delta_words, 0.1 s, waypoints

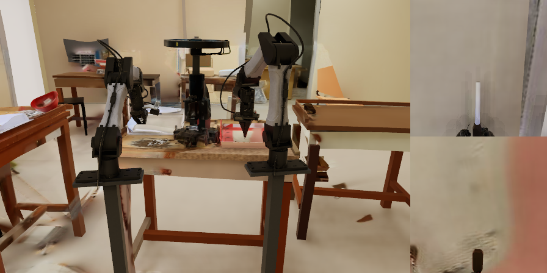R 170 376 1167, -2 100 0, 96 2 -29, 1. L -300 386 1324, 15 99 2, 0 2 -100, 9. Camera 413, 0 31 95, 100 0 0

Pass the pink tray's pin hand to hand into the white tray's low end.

R up 33 away 1 tipaway 1 ccw 1 tipleft 1 close 1 L left 1 down 4 away 2 ccw 1 open 1
